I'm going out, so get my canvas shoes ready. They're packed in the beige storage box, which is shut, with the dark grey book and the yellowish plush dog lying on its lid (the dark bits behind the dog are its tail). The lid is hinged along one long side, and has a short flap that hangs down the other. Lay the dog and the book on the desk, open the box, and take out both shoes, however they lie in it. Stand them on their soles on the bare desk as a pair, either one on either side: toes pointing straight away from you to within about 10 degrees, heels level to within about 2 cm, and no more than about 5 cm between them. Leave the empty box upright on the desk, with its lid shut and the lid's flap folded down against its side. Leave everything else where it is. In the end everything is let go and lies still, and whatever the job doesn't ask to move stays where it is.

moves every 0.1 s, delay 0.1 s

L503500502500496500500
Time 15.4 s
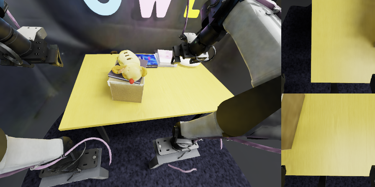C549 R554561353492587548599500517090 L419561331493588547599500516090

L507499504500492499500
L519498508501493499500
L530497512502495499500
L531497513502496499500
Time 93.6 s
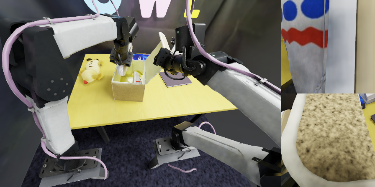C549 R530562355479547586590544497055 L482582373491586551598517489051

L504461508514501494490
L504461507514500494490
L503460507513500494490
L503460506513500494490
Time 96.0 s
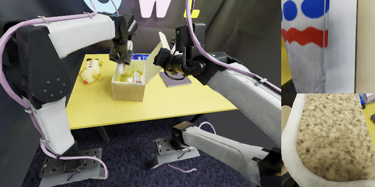C549 R530562355479547586590544497055 L482580374492584554598517488051

L481464510516515505490
L468465507516517508490
L472467507515514506490
L472467508515515507490
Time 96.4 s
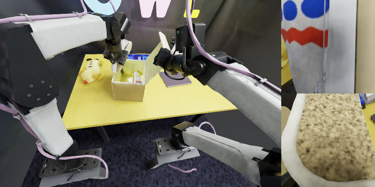C549 R530562355479547586590544497055 L474578374493581558594525477051

L473469508516517507490
L475472506514517507490
L470471506515516507490
L470467508517518508490
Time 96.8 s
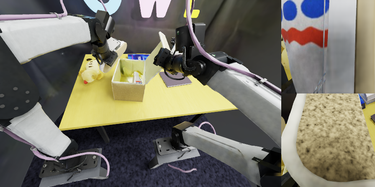C549 R530562355479547586590544497055 L461578373493578562587535466051

L475468508516517507490
L472467509517517508490
L472466510518518509490
L475468509518517508490
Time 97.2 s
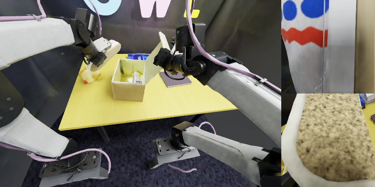C549 R530562355479547586590544497055 L448577372493575566578545457051

L472467510519518510490
L472466512521519511490
L479467512520517509490
L481472511522518511490
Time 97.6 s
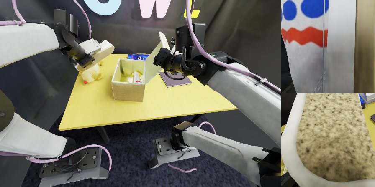C549 R530562355479547586590544497055 L435577372494571570568555451051

L483476511523520513490
L487488509524523515490
L489493509525524517490
L498498510526525518490
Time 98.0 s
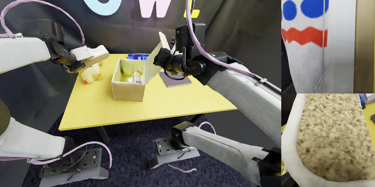C549 R530562355479547586590544497055 L426584370496565576554565447051

L504498511526526518490
L507484514525521514490
L506484515525521514490
L504490514525522514490
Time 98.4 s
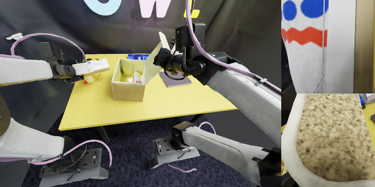C549 R530562355479547586590544497055 L424595368502559581534576444051

L504493512521518512490
L503504508517517510490
L503505507516516510490
L502504507516516509490
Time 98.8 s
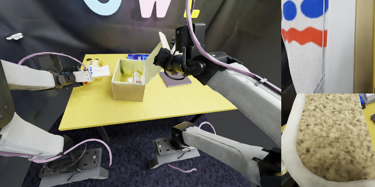C549 R530562355479547586590544497055 L422603367508552585518583447051

L500511505514514508490
L501511506513514507490
L502509506513513506490
L504505506512511504490
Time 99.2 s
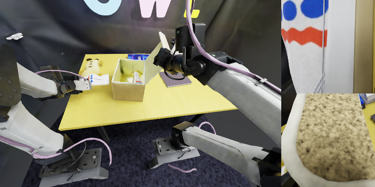C549 R530562355479547586590544497055 L420615366511552585509585447051

L506500507512509503490
L508496508511508501490
L507494508510507500490
L507493507509506500490
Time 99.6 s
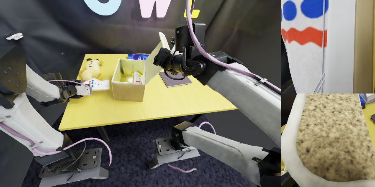C549 R530562355479547586590544497055 L419621365513551585504586448051

L506493506509506499490
L507494506508506499490
L507494506507505498490
L507494505507505498490
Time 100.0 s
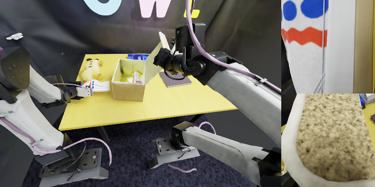C549 R530562355479547586590544497055 L419624365514550585503586449051

L507494505507505498490
L507492505507505498490
L507490505507505498490
L507487505507505498490
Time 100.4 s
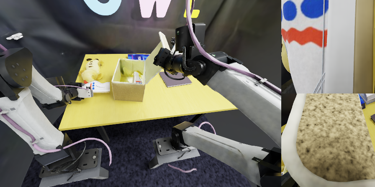C549 R530562355479547586590544497055 L419626365514550585503586449051

L507487505507505498490
L507488505507505498490
L507488505507505498490
L507488505506505498490
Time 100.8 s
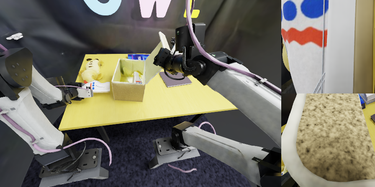C549 R530562355479547586590544497055 L419626365514550586502586450051

L508488504506505498490
L508488504506505498490
L507488504506505498490
L507488504506505498490
L507488504506505498490
L508488504506505497490
L507488504506505497490
L507489504505504498490
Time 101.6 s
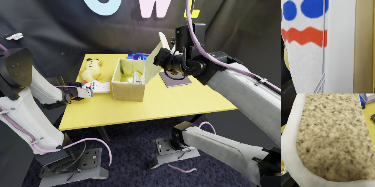C549 R530562355479547586590544497055 L420625366515549586502587451051

L506491504505503498490
L505491503505503498490
L505491503505503498490
L505492503504503498490
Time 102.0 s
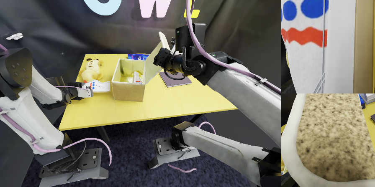C549 R530562355479547586590544497055 L420625366515548587501587451051

L505492503504503498490
L505492503504503498490
L505492503504503498490
L505492503504503498490
L505492503504503498490
L505493503503502498490
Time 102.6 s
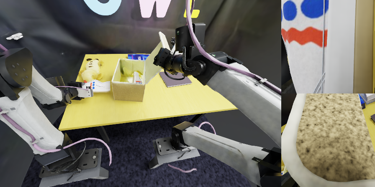C549 R530562355479547586590544497055 L420624366516547587501588452051

L503495502502502498490
L502497501
L502498501
L501498501
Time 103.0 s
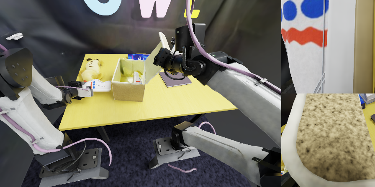C549 R530562355479547586590544497055 L421623366518545587501589454051

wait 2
L500500501
L500502501500501499490
L500506501500503499490
L500511501500505499490
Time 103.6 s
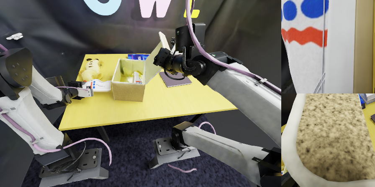C549 R530562355479547586590544497055 L421624366519545587501589454051

L500510501501505500490
L500505503502506501490
L500497506503505502490
L499495506503503502490
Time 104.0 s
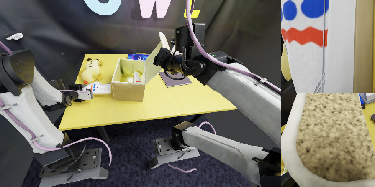C549 R530562355479547586590544497055 L421628365523546586502588452051

L499497506502502502525
L499499504502502501525
L499501504501502501520
L499505502
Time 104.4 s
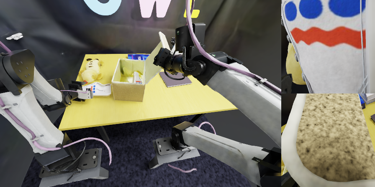C549 R530562355479547586590544497055 L422627366524544587500589455075

L499505498499499501500
L499504493498498501500
L500504481496496501500
L500505469494494501500
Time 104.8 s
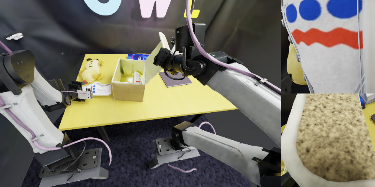C549 R530562355479547586590544497055 L422627365525543587500590456075

L499502461493491501500
L497500459492490501500
L496502458491489501500
L496506456489488500500
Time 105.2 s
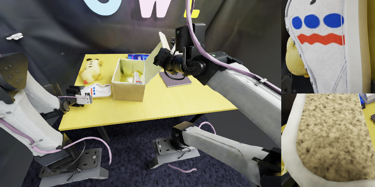C549 R530562355479547586590544497055 L423625354520545587502588453075

L497501460488485497500
L497493466487483495500
L497481476487479491500
L498479481484475486500
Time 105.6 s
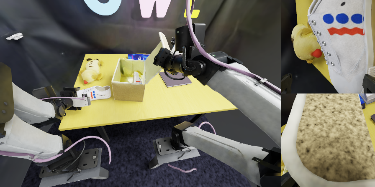C549 R530562355479547586590544497055 L422617345509545589507589454075

L500494485482473482462
L499506488481471481462
L497519489481469482480
L495521489482467484500
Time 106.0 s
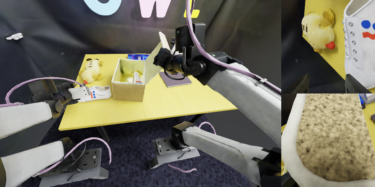C549 R530562355479547586590544497055 L424606345498548588528585454037

L492513492486466487500
L489505495489465489500
L488502495491465490500
L488503495491465490500
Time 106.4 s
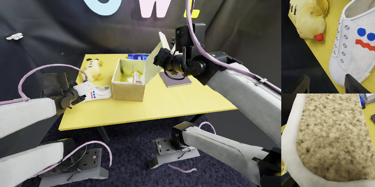C549 R530562355479547586590544497055 L426608345485557581551574457037

L489506493490465490500
L490506492490465491500
L491505492491466492500
L491504491492466492500
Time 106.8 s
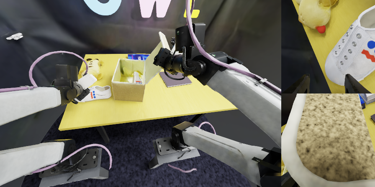C549 R530562355479547586590544497055 L427606348472563572570565471037

L492504491492466493500
L493504491493467493500
L494504491493467494500
L494503490494467494500
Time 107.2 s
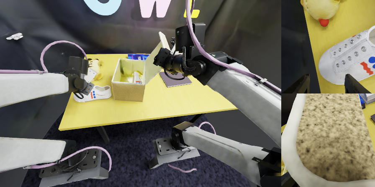C549 R530562355479547586590544497055 L428606351462569562584554491037

L495503490494468495500
L496503490494468496500
L497503490495468496500
L497503489495469497500
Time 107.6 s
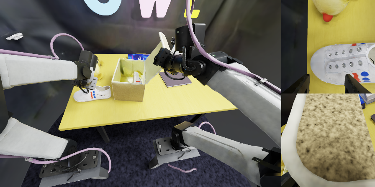C549 R530562355479547586590544497055 L430606354456575550589543515037

L497502488495469497500
L498501489495469498500
L499501490495470498500
L499502489495470499500
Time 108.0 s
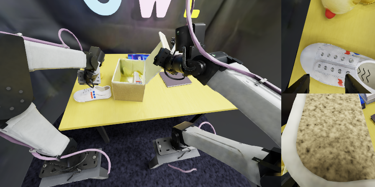C549 R530562355479547586590544497055 L433606358453579538586531541037

L499502487495471499500
L500502487494471498500
L501502487494472498500
L502502487494473497500
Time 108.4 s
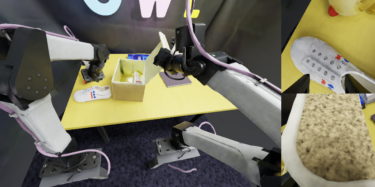C549 R530562355479547586590544497055 L435606362452583528573521565037

L503503485493474496500
L504504485493474496500
L505504485492474495500
L504505485492474495500
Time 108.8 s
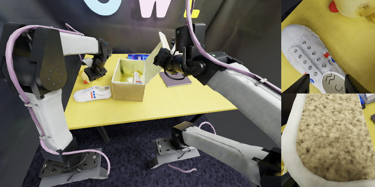C549 R530562355479547586590544497055 L439607366456588519556510582037

L504505484492474495500
L504505484491475495500
L504505483491475495500
L503506484491475494500
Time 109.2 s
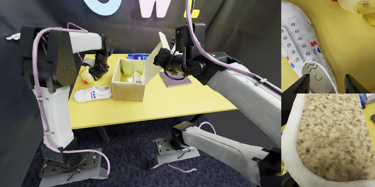C549 R530562355479547586590544497055 L444608370465593513534500594037

L501506482491475494500
L499506482490476495500
L497505480489481498500
L497505480489484499500
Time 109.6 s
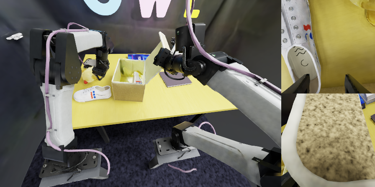C549 R530562355479547586590544497055 L447608373475596508511494599037

L497506479489486499500
L496506481489486499500
L494505481489488500500
L494505481489490501500
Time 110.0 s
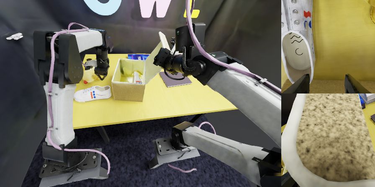C549 R530562355479547586590544497055 L449609374482598506495493600037

L494505479489491502500
L493505479489493503500
L492505478488496505500
L490505478488498506500
